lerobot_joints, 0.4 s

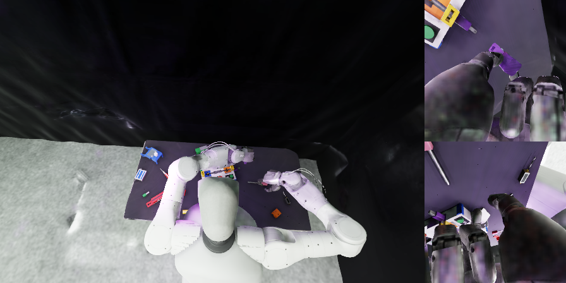R joints 144 -79 -68 110 -114 1 31, 346 -272 168, -11 14 -98, -77 -64 0, 21, tips -38 -80 197, -34 -106 195, -18 -75 99, 1 -78 91, 19 -87 80. L joints 106 4 -34 60 -119 -3 10, 529 -169 173, 47 -4 -88, 24 -95 17, 19, tips -41 82 195, -41 111 196, -17 75 101, 3 76 93, 21 82 84. Camera -86 36 1324, 53 2 -85, 8 -100 2
{"right_j1.pos": 143.8, "right_j2.pos": -78.9, "right_j3.pos": -67.8, "right_j4.pos": 109.9, "right_j5.pos": -113.7, "right_j6.pos": 1.0, "right_j7.pos": 31.2, "right_grip.pos": 22, "right_thumb_x.pos": -37.9, "right_thumb_y.pos": -79.8, "right_thumb_z.pos": 197.5, "right_index_x.pos": -33.9, "right_index_y.pos": -105.8, "right_index_z.pos": 195.2, "right_middle_x.pos": -17.6, "right_middle_y.pos": -74.7, "right_middle_z.pos": 98.9, "right_ring_x.pos": 1.1, "right_ring_y.pos": -78.3, "right_ring_z.pos": 90.5, "right_little_x.pos": 19.3, "right_little_y.pos": -86.8, "right_little_z.pos": 80.1, "left_j1.pos": 106.0, "left_j2.pos": 4.1, "left_j3.pos": -33.7, "left_j4.pos": 59.9, "left_j5.pos": -118.7, "left_j6.pos": -3.3, "left_j7.pos": 10.3, "left_grip.pos": 20, "left_thumb_x.pos": -40.8, "left_thumb_y.pos": 82.2, "left_thumb_z.pos": 194.8, "left_index_x.pos": -40.7, "left_index_y.pos": 110.6, "left_index_z.pos": 196.0, "left_middle_x.pos": -16.6, "left_middle_y.pos": 74.8, "left_middle_z.pos": 100.8, "left_ring_x.pos": 2.8, "left_ring_y.pos": 75.5, "left_ring_z.pos": 92.7, "left_little_x.pos": 20.6, "left_little_y.pos": 82.5, "left_little_z.pos": 84.1}

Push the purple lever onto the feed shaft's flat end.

{"right_j1.pos": 143.8, "right_j2.pos": -78.9, "right_j3.pos": -67.8, "right_j4.pos": 109.9, "right_j5.pos": -113.7, "right_j6.pos": 1.0, "right_j7.pos": 31.2, "right_grip.pos": 25, "right_thumb_x.pos": -37.6, "right_thumb_y.pos": -80.5, "right_thumb_z.pos": 197.2, "right_index_x.pos": -33.6, "right_index_y.pos": -105.0, "right_index_z.pos": 194.9, "right_middle_x.pos": -17.6, "right_middle_y.pos": -74.7, "right_middle_z.pos": 98.9, "right_ring_x.pos": 1.1, "right_ring_y.pos": -78.3, "right_ring_z.pos": 90.5, "right_little_x.pos": 19.3, "right_little_y.pos": -86.8, "right_little_z.pos": 80.1, "left_j1.pos": 100.5, "left_j2.pos": 3.8, "left_j3.pos": -30.5, "left_j4.pos": 57.5, "left_j5.pos": -124.6, "left_j6.pos": -2.9, "left_j7.pos": 10.4, "left_grip.pos": 12, "left_thumb_x.pos": -41.2, "left_thumb_y.pos": 81.4, "left_thumb_z.pos": 195.2, "left_index_x.pos": -40.9, "left_index_y.pos": 111.2, "left_index_z.pos": 196.3, "left_middle_x.pos": -16.6, "left_middle_y.pos": 74.8, "left_middle_z.pos": 100.8, "left_ring_x.pos": 2.8, "left_ring_y.pos": 75.5, "left_ring_z.pos": 92.7, "left_little_x.pos": 20.6, "left_little_y.pos": 82.5, "left_little_z.pos": 84.1}
